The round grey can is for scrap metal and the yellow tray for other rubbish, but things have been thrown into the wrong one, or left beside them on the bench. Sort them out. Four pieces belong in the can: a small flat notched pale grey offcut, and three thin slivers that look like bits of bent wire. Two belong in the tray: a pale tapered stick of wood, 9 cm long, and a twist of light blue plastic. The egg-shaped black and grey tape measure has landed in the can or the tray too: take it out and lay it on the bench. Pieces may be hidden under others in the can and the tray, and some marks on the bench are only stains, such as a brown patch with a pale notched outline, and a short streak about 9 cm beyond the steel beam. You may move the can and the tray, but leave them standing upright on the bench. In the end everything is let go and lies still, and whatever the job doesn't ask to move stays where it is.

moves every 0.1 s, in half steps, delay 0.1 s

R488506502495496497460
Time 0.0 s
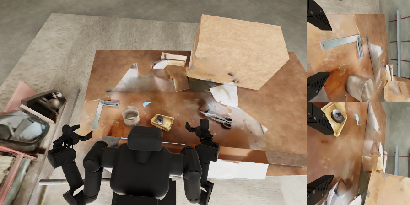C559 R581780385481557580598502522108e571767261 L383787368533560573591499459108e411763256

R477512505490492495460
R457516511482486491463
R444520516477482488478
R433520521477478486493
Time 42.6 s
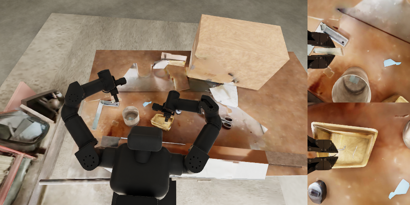C559 R534808397501600504528496596011e586699357 L430782426499600501543501410020e397685361

R413440511506468505490
R421456510505474503490
R425466507505476503490
R425468507503476503490e462490514
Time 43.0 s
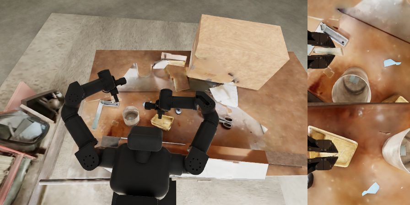C559 R517797399498600507507493600011e578692360 L430782426499600501543501410020e397685361

R422468506503476503490e462492512
R420470504504478505490
R420472506504478505490
R423468510504478505490
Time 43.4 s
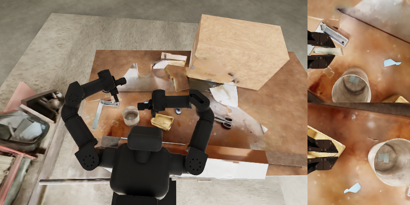C559 R503793400494600508491491599011e570690363 L430782426499600501543501410020e397685361

R425468507503476503490
R427470506505478503490
R425470507505478503490e458496507
R424470505503476503490e460500506
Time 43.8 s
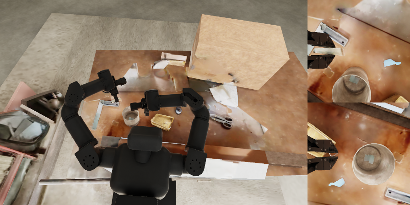C559 R491789401492599509477489597011e562688364 L430782426499600501543501410020e397685361

R419472503501476504490
R421474502503476503490
R425474507505478503490
R426488505503474503490e463514503
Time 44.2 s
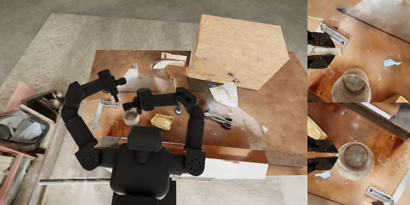C559 R475784401488599509460487591011e553688365 L430782426499600501543501410020e397685361

R424500505504468505490e466528505
R444506497501478504490
R461526498501490502490
R465548501
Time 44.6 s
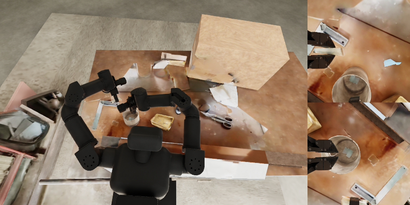C559 R464786403485598509447484584011e547693365 L430782426499600501543501410020e397685361

R465560496e471568503
R475562495e485582500
R484568490
R491566490
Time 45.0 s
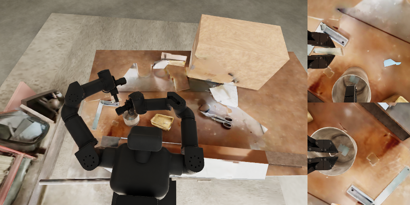C559 R460797404485598510447484583011e544703366 L430782426499600501543501410020e397685361

R491540492
R491532492
R491528499
R492530494
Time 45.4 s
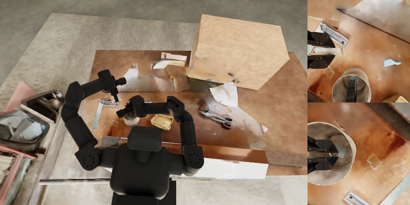C559 R460808403486598510447484583011e543715364 L430782426499600501543501410020e397685361

R492522494
R492516496
R493512498
R493508498
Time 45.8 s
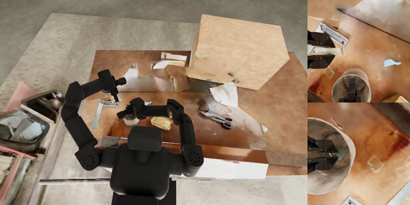C559 R460813403485598509447484583011e543720363 L430782426499600501543501410020e397685361

R493506498
R494506500
R493508498
R493504498
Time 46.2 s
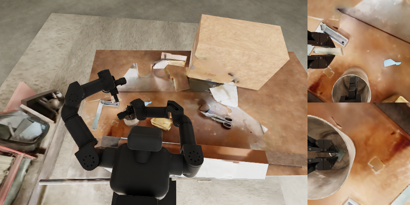C559 R460816403485599509447484583011e543724362 L430782426499600501543501410020e397685361

R493498498
R492494501
R492494502
R494494500
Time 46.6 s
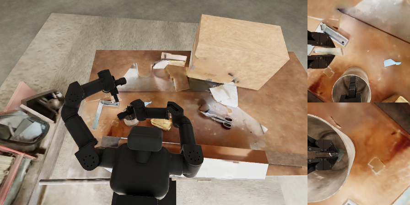C559 R460816402485598509447484583011e543725362 L430782426499600501543501410020e397685361

R496494501
R498496501
R498496501
hold
hold
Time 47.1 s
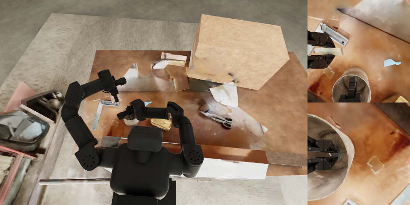C559 R459816403485598509447484583011e543725361 L430782426499600501543501410020e397685361

hold
hold
R499500498500498500517
R499500498500498500517
R503500501500500500514
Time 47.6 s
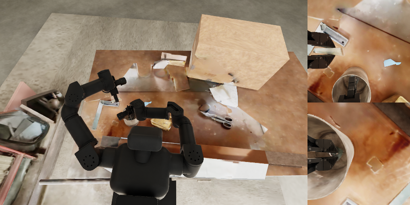C559 R459815402484598509446484583020e543725362 L430782426499600501543501410020e397685361

R503500501500500500506
hold
hold
hold
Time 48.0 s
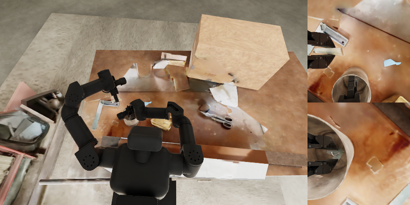C559 R459815402484598509446484583026e543724362 L430782426499600501543501410020e397685361

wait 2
R500482500
R500462500
R499428503
R499406503
R500392506e518460511
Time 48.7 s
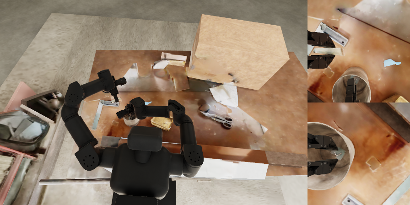C559 R460804402485599508446485583026e546720363 L430782426499600501543501410020e397685361

R506390505e520460510
R531406499501508502500
R555420495500512500500
R569460493497518497500
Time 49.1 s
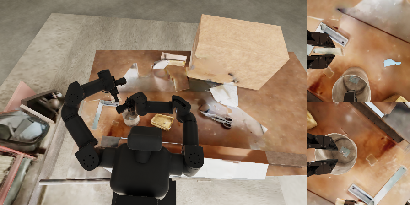C559 R464787401485599508449485585026e551713365 L430782426499600501543501410020e397685361

R570490490497520497500
R567506487495520497500
R565512488495518497500
R566520490495516497500
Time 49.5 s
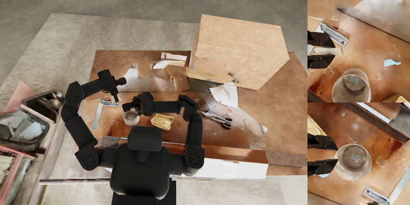C559 R478784400489599508461488591026e560711365 L430782426499600501543501410020e397685361

R567524487495516497500
R567524487497518499500
R567524487497518499500
R567524487495516497500
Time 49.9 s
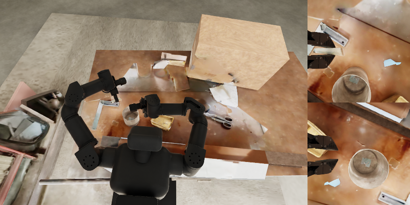C559 R494789397492599507473491596026e571714362 L430782426499600501543501410020e397685361

R567522487495516497500
R568522489495518497500
R567524487495518497500
R565524488497516499500
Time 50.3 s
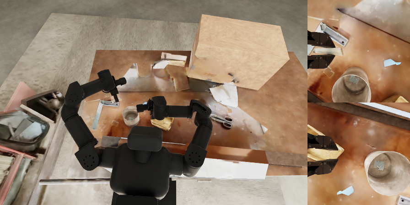C559 R506792396495600505483494598026e579716359 L430782426499600501543501410020e397685361

R567524487497516499500
R567524487495516497500
R567526487495516497500
R566528490497516499500
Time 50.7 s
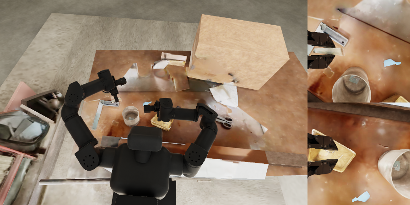C559 R521797393497600503496497600026e588719353 L430782426499600501543501410020e397685361

R559528488497514499500
R537520490497508499500
R525522494497506499500
R520526496497508499500
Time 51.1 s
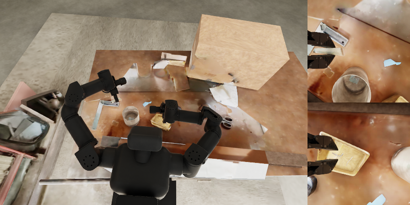C559 R530801392498600502502498600026e594721349 L430782426499600501543501410020e397685361

R522528495497508499500
R516522497498506501500
R515518500
R513516500499504498500
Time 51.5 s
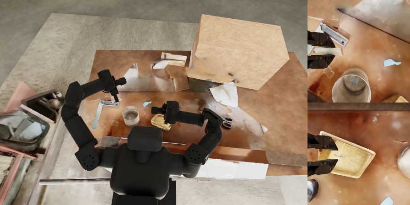C559 R533806391498600501506500600026e595723347 L430782426499600501543501410020e397685361

R510514499
R508512498500504500500
R508512498
R510512499498504501500
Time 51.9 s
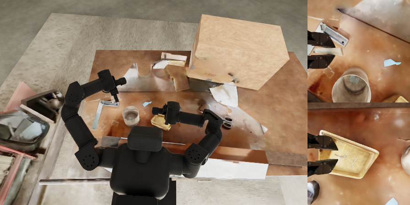C559 R535808391499600501509499600026e595724346 L430782426499600501543501410020e397685361

R506510498
R502506499
hold
hold
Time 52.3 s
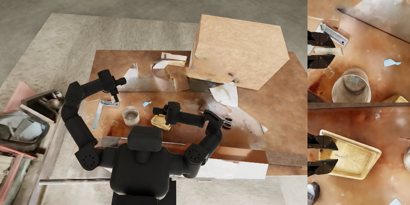C559 R536809390499600500509500600026e596725346 L430782426499600501543501410020e397685361

hold
R493516504
R487530506
R487536504
R492532501
R497528499
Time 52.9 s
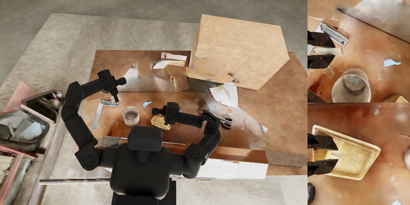C559 R534815392499600500510500600026e594728346 L430782426499600501543501410020e397685361

R497522499
R497518499
R496516499
R496516499
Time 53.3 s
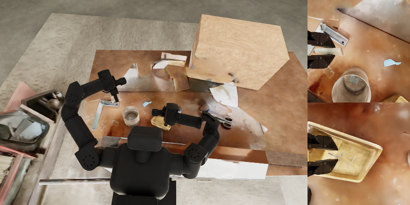C559 R534818392499600500510500600026e593730346 L430782426499600501543501410020e397685361

R498514501
R498514501
R498510501
R497506499
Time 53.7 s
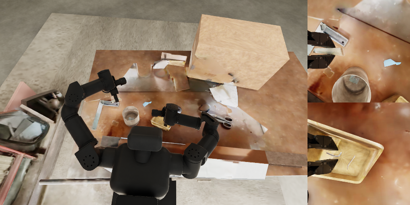C559 R534820392499600500510500600026e592731346 L430782426499600501543501410020e397685361

R497504499
R497504499
R497504499
R499504496
R499504496
R499504496
R499504496
R499504496
R499504496
R499504496
R499504496
R499504496
R499502496499500498474
R499502496499500498474
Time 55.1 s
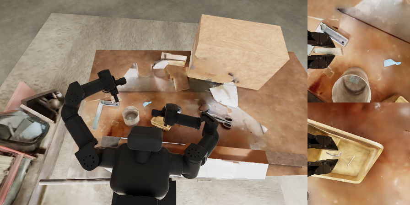C559 R533820392499600500510500599022e592731346 L430782426499600501543501410020e397685361

R499502496500498500482
R501502496500498500488
R501502496500500500488
R501502496497500499488
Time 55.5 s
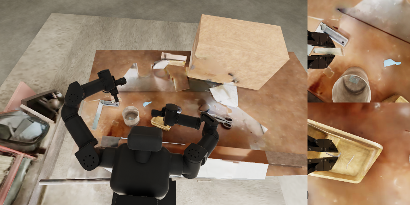C559 R533820392499600501510499600013e592731346 L430782426499600501543501410020e397685361

R501502496
R501502496
R501502496
hold
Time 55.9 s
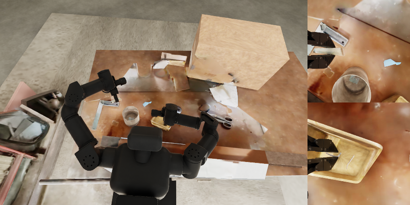C559 R533820392499600501509499600013e592730346 L430782426499600501543501410020e397685361

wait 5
R499480498
R499458496
R484420509
R474396517
R441394525509486503490
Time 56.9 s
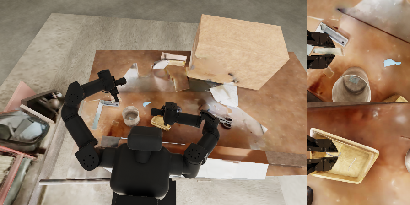C559 R531809390500600497510503599013e591726349 L430782426499600501543501410020e397685361

R419402528511474507490
R417432522508474506490
R427454521509478503490
R430466516507480502490
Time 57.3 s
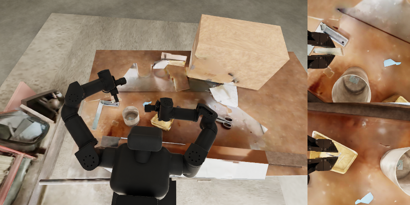C559 R516796393497600502493498600013e585718355 L430782426499600501543501410020e397685361

R454474514505488503490
R451476518505488503490
R439476519507484502490
R424470520508480504490
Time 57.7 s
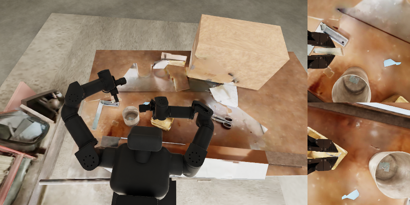C559 R505792395495600504483496598013e578716359 L430782426499600501543501410020e397685361

R452478513505488503490
R454478514505488503490
R440474517505484503490
R426470519508480504490
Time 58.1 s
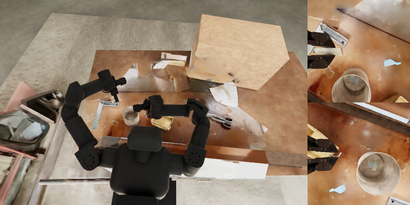C559 R496790396493600504474494596013e572714361 L430782426499600501543501410020e397685361

R450476516507488502490
R452478513505488503490
R440474515505484503490
R428470517508482504490
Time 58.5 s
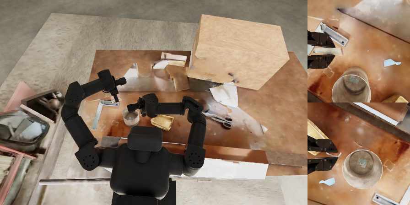C559 R483786398490599506462491592013e564712364 L430782426499600501543501410020e397685361

R450478516505488503490
R450488514505484503490
R438492517508478504490
R429492514508476504490
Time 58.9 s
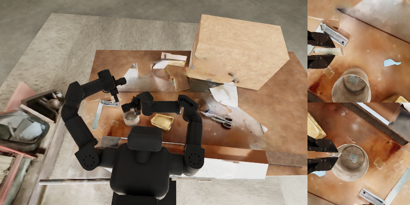C559 R473784400487599507453488587013e558711365 L430782426499600501543501410020e397685361

R442516516505486503490
R452540515504492501490
R459554509503494501490
R474560504
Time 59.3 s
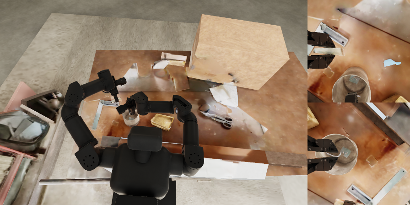C559 R462790402485599508444485581013e550713365 L430782426499600501543501410020e397685361

R489566506
R497566503
R496544501
R497536503e491532490
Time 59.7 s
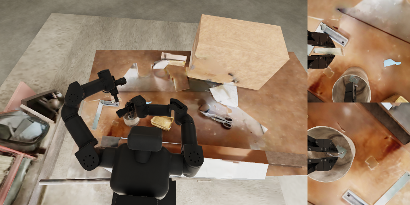C559 R460803402485598508443484581013e546720363 L430782426499600501543501410020e397685361

R495532506e493532490
R496532499
R495522504
R496516508
